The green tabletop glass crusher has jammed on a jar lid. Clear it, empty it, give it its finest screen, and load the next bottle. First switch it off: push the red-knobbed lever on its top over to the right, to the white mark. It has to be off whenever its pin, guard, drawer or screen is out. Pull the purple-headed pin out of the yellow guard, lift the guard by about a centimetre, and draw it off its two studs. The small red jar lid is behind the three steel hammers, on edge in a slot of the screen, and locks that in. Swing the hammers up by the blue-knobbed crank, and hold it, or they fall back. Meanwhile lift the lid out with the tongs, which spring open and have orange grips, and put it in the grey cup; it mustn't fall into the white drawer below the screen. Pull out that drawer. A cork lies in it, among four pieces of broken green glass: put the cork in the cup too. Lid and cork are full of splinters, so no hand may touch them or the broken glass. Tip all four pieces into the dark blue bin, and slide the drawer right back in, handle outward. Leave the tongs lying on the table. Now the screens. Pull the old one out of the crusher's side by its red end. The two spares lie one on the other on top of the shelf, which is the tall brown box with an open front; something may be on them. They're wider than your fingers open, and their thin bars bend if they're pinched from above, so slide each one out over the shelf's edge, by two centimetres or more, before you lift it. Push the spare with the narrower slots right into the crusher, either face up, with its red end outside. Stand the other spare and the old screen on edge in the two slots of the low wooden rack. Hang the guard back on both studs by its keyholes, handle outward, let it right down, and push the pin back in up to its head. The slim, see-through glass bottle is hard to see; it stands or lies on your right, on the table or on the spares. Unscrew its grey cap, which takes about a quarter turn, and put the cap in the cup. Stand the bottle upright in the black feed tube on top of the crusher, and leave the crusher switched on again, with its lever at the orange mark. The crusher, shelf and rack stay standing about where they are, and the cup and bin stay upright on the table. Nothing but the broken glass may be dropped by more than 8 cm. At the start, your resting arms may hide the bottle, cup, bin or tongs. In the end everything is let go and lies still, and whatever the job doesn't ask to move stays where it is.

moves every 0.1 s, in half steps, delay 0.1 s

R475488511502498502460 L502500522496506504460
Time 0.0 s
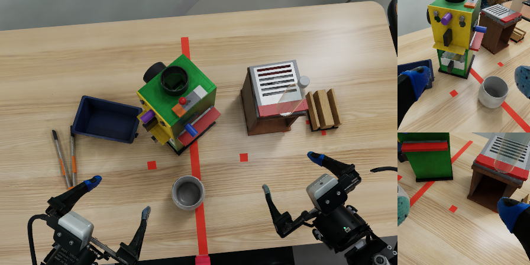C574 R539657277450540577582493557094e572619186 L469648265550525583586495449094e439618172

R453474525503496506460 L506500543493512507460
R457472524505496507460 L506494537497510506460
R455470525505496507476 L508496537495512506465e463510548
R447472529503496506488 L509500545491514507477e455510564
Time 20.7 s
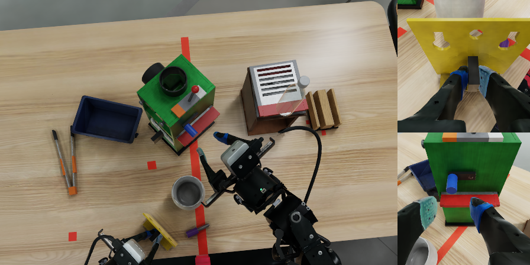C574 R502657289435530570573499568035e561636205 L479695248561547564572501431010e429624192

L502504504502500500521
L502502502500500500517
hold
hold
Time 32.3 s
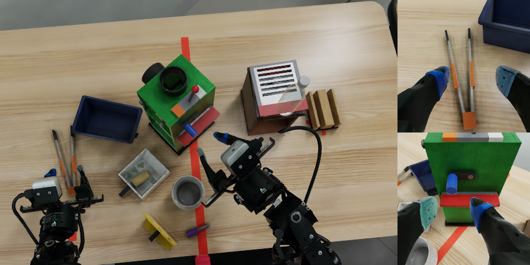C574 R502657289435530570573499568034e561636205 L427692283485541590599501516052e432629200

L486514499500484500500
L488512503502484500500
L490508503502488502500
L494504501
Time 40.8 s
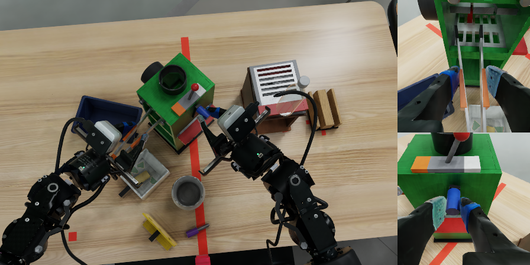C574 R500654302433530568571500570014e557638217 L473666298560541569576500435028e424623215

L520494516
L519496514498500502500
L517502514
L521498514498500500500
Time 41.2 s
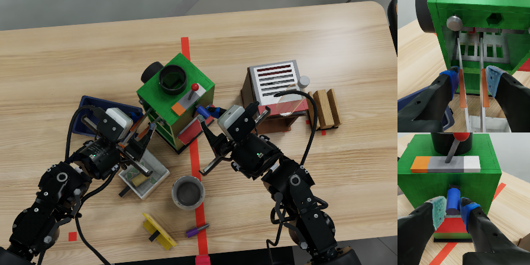C574 R500654302433530568571500570014e557638217 L476664302557543569577500436028e426624218

L511502507
L512502505498502502500
L513502507
L517502510498502502500
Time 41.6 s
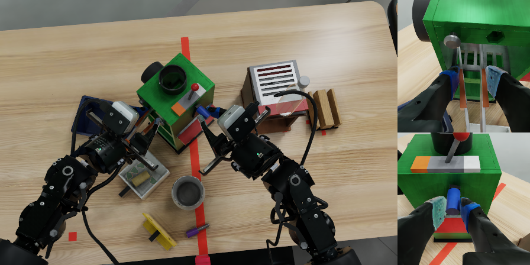C574 R500654302433530568571500570014e557638217 L478664304557544569577500436028e428625220

L515504510
L513502507
L508502501498500502472
L504504498498500502472
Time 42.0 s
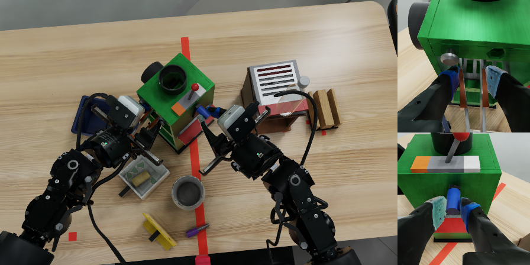C574 R500654302433530568571500570014e557638217 L480664306557545569577499436022e429626222

L504502498498500500484
L502502500500500500485
L502502500500500502485
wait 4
L495492493504500496490
L488484485507500495490
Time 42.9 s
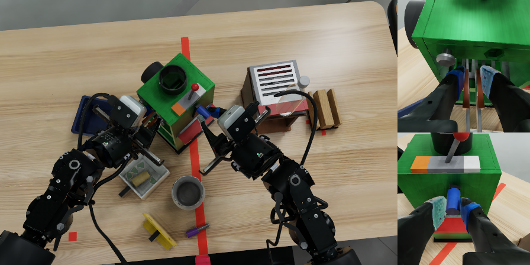C574 R500654302433530568571500570014e557638217 L481664306557546568577499436016e430626223

L471488469507500495490
L462492460505500494490
L455490451
L453484445498502498490
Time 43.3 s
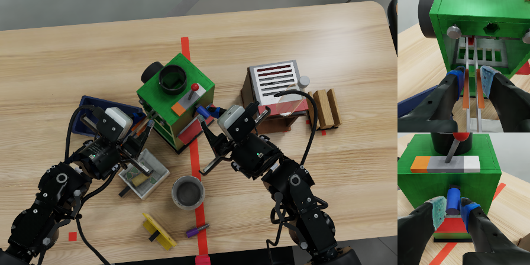C574 R500654302433530568571500570014e557638217 L476663302557542570578501437016e426624218

L470486463
L472490461498504500490
L465490450498504500490
L448494440496502504490
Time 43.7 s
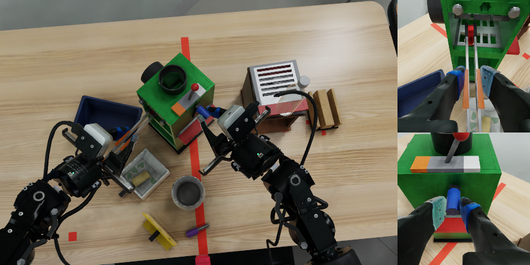C574 R500654302433530568571500570014e557638217 L468661293557543570577500436016e419617210

L472494461
R494496497500496500500 L509498457485504508490
R488494497500494500500 L534500443476508518490
R483494490 L547500437473512523490
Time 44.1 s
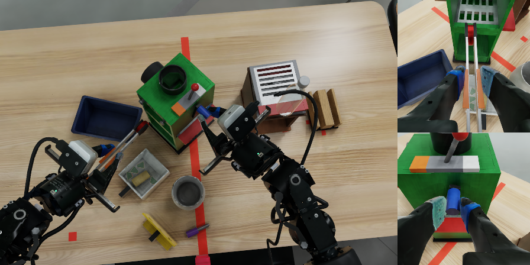C574 R500654303434531568571499570014e557638217 L463661284554552566577501436016e415610206

R476494481 L555502439471510523490
R470498475 L558502444469510523490
R467504472500496504500 L559496454473512523490
R470514475 L558496460474512521490
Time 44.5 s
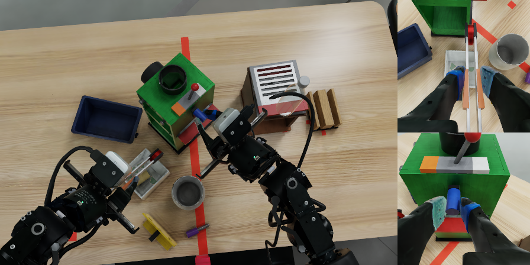C574 R498654300433531567570498571014e557638216 L471663273544575549574501433016e415610207

R480516484 L558498462474512521490
R487514491504500504500 L556498468475510524490e547562553
R488512495503500506500 L555498470475510524490e556558564
R494504497503500506517 L553500473473510523490
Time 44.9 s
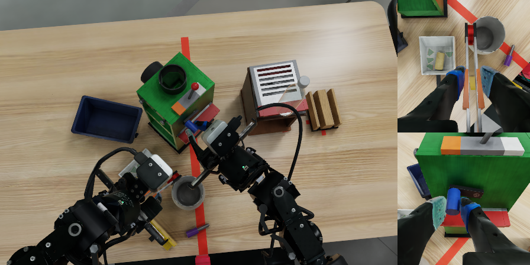C574 R495659297433533566569498572014e556639214 L481665265530590530571500429016e422620216

R494494497503500506517 L549502477473510523490
R514478479503500506511 L529502491487506513490
R532466461505500509500 L510500499498504504490e498482534
R525466470505500509500 L496502502e481470524
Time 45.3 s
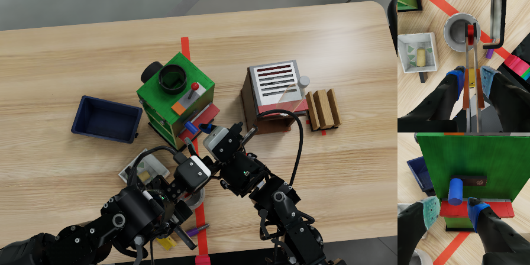C574 R496662295433535566569498572029e556638213 L490664261521596516567497426016e432626227

R532464481507502509500 L494502503
R548456485509504511500 L498502502
R564456481511508509500
R535462488509504509500 Le486476517
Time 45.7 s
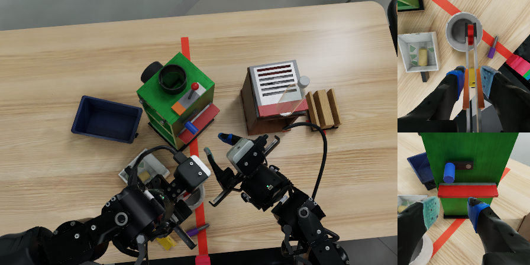C574 R507658289435533568572498570029e564635205 L489664261520597516567499426016e430622231

R535464492509504511500 Le486472521
R551456495511508513500 L494500503
R569458493513510511500 L500498504
R539464496511506509500
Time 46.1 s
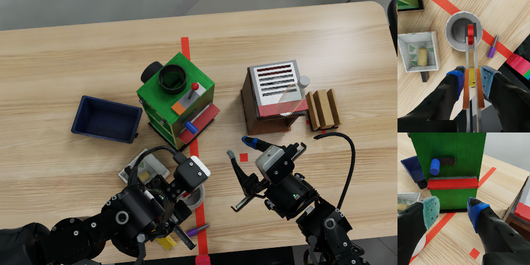C574 R517655287438529572575498566029e569630200 L489665261520597516566498425016e428620232

R540466500509506509527
R552460503513510513526 Le493484511
R570458505515512512516 Le493484511
R540470502509508509500 L496500502
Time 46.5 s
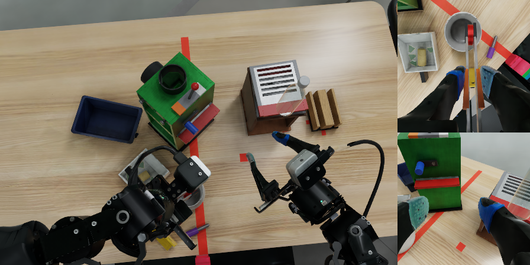C574 R528651287441524577579497561054e572626196 L489665261520597516567498425016e428619233

R541474514511510509500
R546470523515512514500
R552472525515514512500
R540474520513512511500
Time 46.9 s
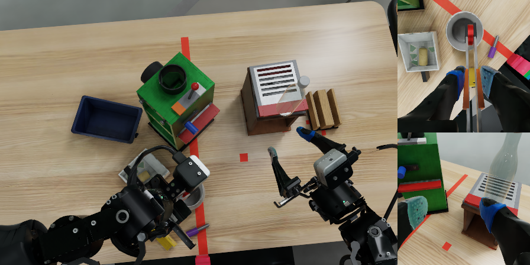C574 R538649290447519583584497554056e574625195 L489665261520597516567498425016e428618234

R521474514511506509500
R514474518511504509500
R512474519511504509500
R516474522511506509500
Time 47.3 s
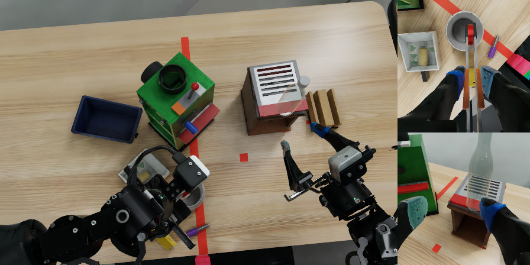C574 R543648292451516586587498550056e574625195 L489665261520597516567499426016e427618234

R512476519511506509500
R508476517511504509500
R507476515511504509500
R507476515511504509500
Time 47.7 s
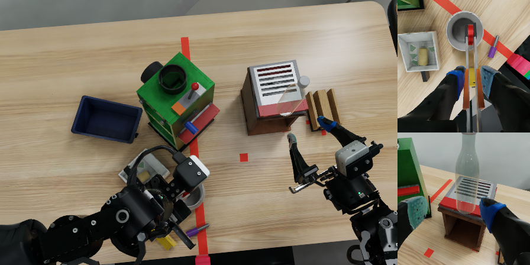C574 R546648295454514588588498547056e574626197 L489665261520597516567499426016e427618234

R507476515511504509500e505502511
R503476512509504509500e505500509
R497478506507500507500
R494478503507498507500
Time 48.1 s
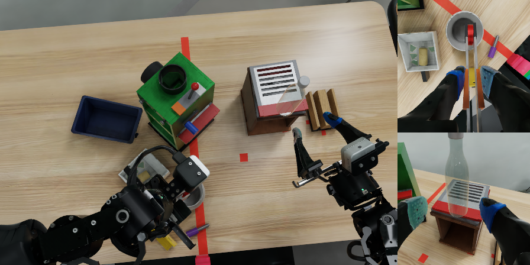C574 R548647297456511589590498544056e574626198 L489665261520597516567499426016e427618234

R494480503508498505500
R494480503507500507500
R494480503507498507500
R494484501506498505500
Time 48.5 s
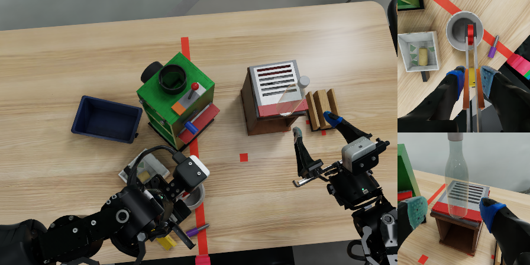C574 R548647297456510589590499544056e574626198 L489665261520597516567499426016e427618234

R496490502
R498494500
R498494500
hold
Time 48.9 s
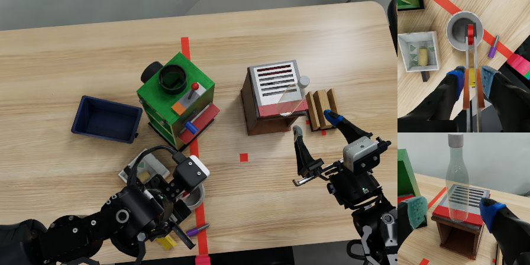C574 R548645297456508589590499544056e574626198 L489665261520597516567499426016e427618234

hold
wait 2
L500518500
L498534500
L494540495
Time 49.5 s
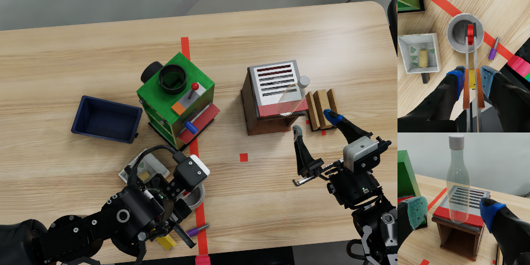C574 R548645298456508589589499545056e574626198 L489666262521596517567499426016e427618233

L497528492
L496524496
L500522496
L498522496e510520485
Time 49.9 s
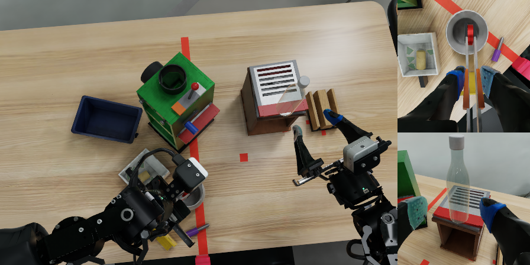C574 R548645298456508589589499545056e574626198 L488671262521596517567499426016e427619232

L500520496e510520483
L502518496
L502516498
L502514498
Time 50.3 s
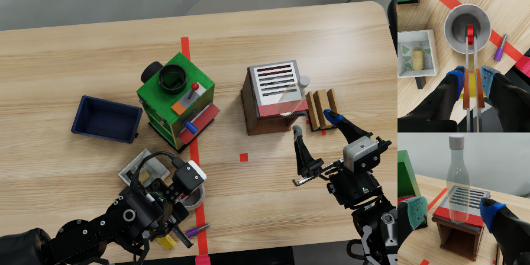C574 R548645298456508589589499545056e574626198 L488675261520597516567499426016e428622230

L504510496500500500514
L504506496500502500511
L504504496498502500509
L502504496
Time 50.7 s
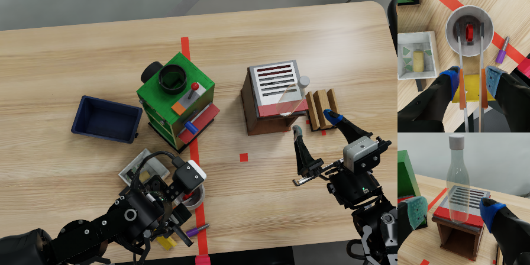C574 R548645298456507589589499545056e574626198 L488676262520597517567500426028e429622229

L502502496
L502502496
hold
hold
hold
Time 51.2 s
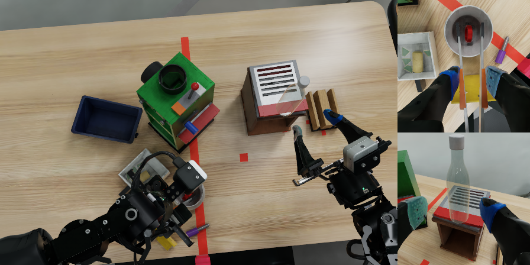C574 R548645298456507589589499545056e574626198 L488676262520597517567499426028e429622229

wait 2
L500468500
L500434500
L499426508513498489500
L493440513522496482500
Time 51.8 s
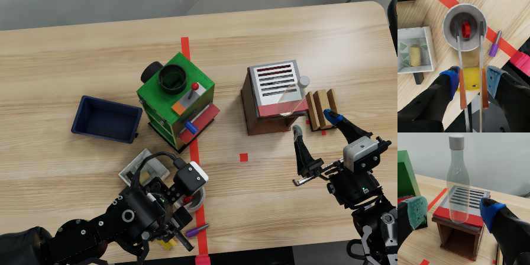C574 R548645298456507589589499545056e574626198 L488672260519597513566497425028e429621230

L473470505525494476500
L464490502527496471500
L439508502518496480500
L431512505509496489500
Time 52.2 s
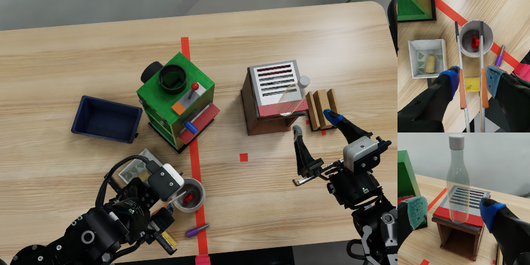C574 R548645298456507589589499545056e574626198 L484664263534589531568500427028e419614220

L426514512509494493500
L428522517498494504500
L438526520489494513500
L453520525491496513500
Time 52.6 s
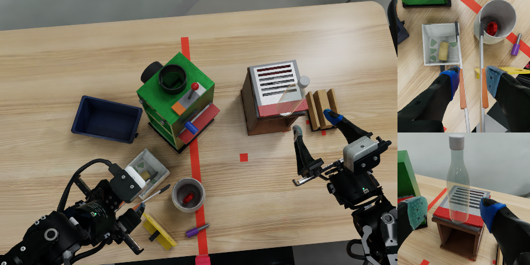C574 R548645298456507589589499545056e574626198 L470669263536587533570498428028e413605211

L465512527495498510500
L478506518497498506500
L486504521497498506500
L490508521495498508500
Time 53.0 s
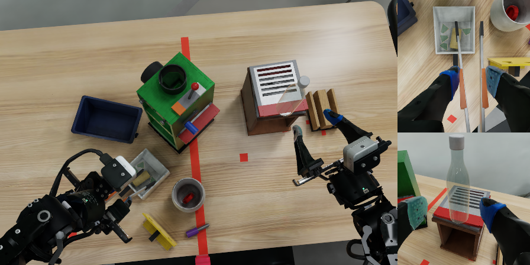C574 R548645298456507589589499545056e574626198 L464672266531591529571498429028e413606213

L492508523495498508500
L492506517495498508500
L492504515495498508500
L492504517495500506500
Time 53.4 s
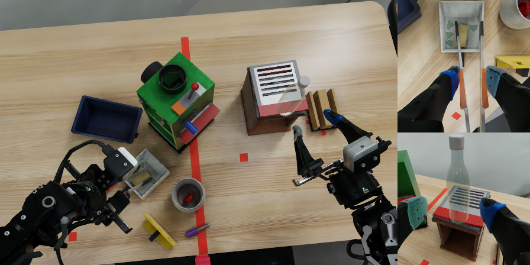C574 R548645298456507589589499545056e574626198 L462674269525594524571499430028e415609217

L492506515495500506500
L493506511497498506500
L497502508
L499498506
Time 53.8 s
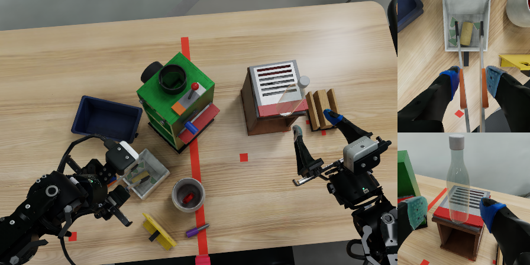C574 R548645298456507589589499545056e574626198 L461676270522595521572499430028e416610219

L497496506
L499496506
L499496506
L500498504
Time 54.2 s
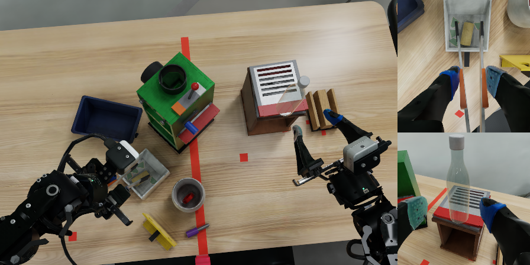C574 R548645298456507589589499545056e574626198 L461675271522595521572499431028e416611219

hold
hold
L496510502498516502500
L492522503498530504500
L492530503498524504500
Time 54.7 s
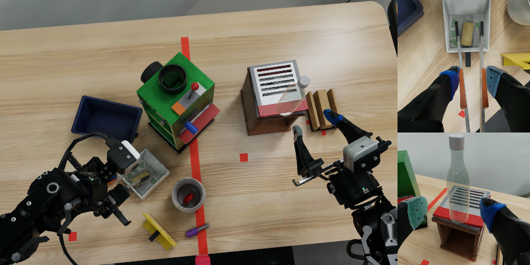C574 R548645298456507589589499545056e574626198 L461676271522595520569499428028e417611220

L494532501498512502500
L498528500498508500500
L496518500
L498514496
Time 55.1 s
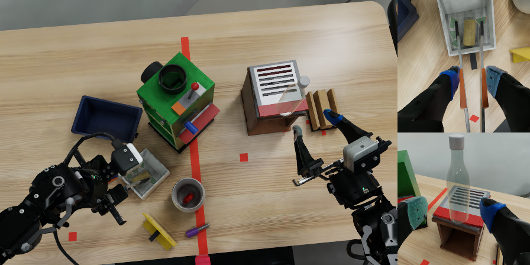C574 R548645298456507589589499545056e574626198 L460682272522596517559500419028e418612222

L500516496
L502518496
L501520492
L499520492
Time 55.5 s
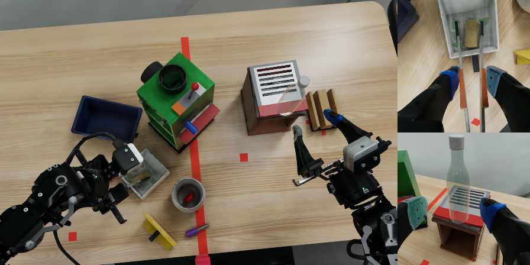C574 R548645298456507589589499545056e574626198 L459683272522596517559501419028e419613222

L499518492
L501512494498502500473
L501506494498502500473
L501504494498500500480
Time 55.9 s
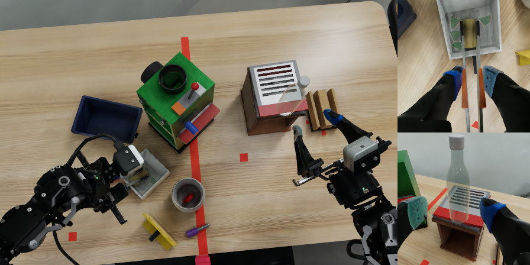C574 R548645298456507589589499545056e574626198 L459686272522596517559501419021e419614222

L501504494498500500480
L503504494498500500480
L503504494
L503504494
L503504494
L503504494
L502502496
L502502496
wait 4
L500472498
L500444498
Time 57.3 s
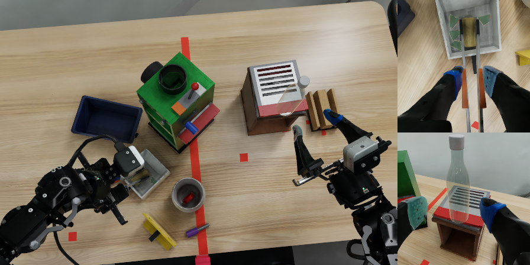C574 R548645298456507589589499545056e574626198 L459686272522596517559501419021e419614222

L503422506509500495490
L510414517517496488490
L529424509524494478490
L542434500529494473490
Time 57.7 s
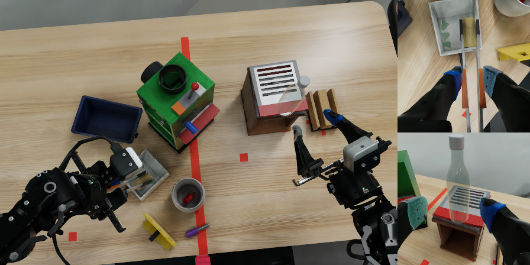C574 R548645298456507589589499545056e574626198 L463674269529594518559497419021e416609219

L552450487520494478490
L556458484513492487490
L560460488513492491490
L539472494509496495490
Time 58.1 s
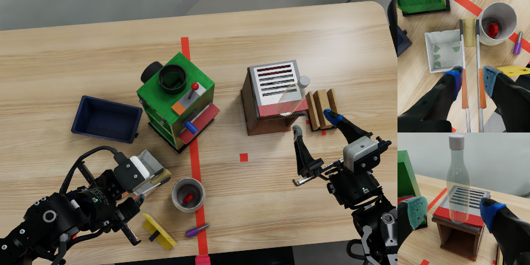C574 R548645298456507589589499545056e574626198 L473666266539587530563498423021e414607215

L533486495497498506490
L529496495492496515490
L538490500495498514490
L526492503497498512490e529536529
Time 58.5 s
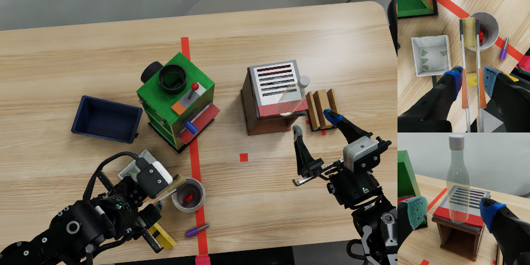C574 R548645298456507589589499545056e574626198 L481665263534590527565498424021e417612218

L513492509501498506490e519522514
L509494509499496506490
L505498507497496510490
L513496507497498510490
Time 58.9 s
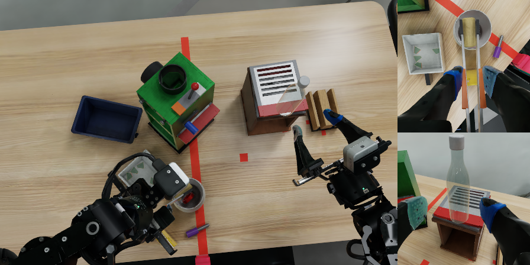C574 R548645298456507589589499545056e574626198 L485666261529593522565498424021e422618223

L507498509497496512490
L507498509497496510490
L507498509497496510490e512494535
L503496512501496506490e505488529
